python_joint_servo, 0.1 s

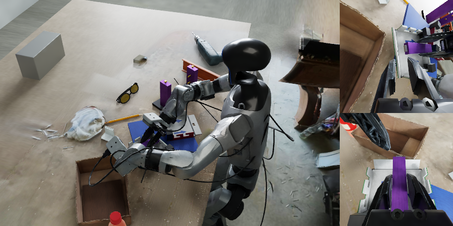R joints -66 -8 44 3 59 58 -14, 300 145 110, 39 70 -60, 88 -47 1, 24. L joints -60 77 -47 29 -57 54 -71, 309 219 114, 24 -72 -65, -51 -66 55, 18. Camera -112 938 1047, 28 -70 -66, -93 -38 0
right.servo_j([-1.152, -0.138, 0.767, 0.045, 1.030, 1.018, -0.239])
right.gripper.move(0.024)
left.servo_j([-1.048, 1.337, -0.813, 0.503, -0.999, 0.943, -1.245])
left.gripper.move(0.018)

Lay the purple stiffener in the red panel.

right.servo_j([-1.148, -0.150, 0.762, 0.029, 1.034, 1.015, -0.235])
right.gripper.move(0.000)
